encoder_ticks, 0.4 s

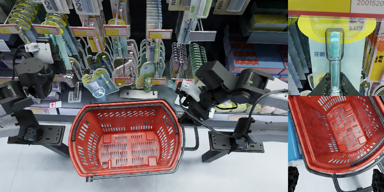R joints 62 55 45 -51 -20 -1, 59 -166 568, -9 57 -82, 91 -29 -30, 82. L joints -52 38 22 2 -53 -8, 252 298 655, 99 2 -14, 2 -100 -4, 14. Camera -206 -25 1222, 45 0 -90, 3 -100 2
2748,2673,2557,1473,1817,2040,82,1461,2477,2301,2074,1447,1952,14

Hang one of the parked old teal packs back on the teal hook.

2748,2673,2557,1473,1817,2040,82,1533,2560,2200,2373,1520,2036,0
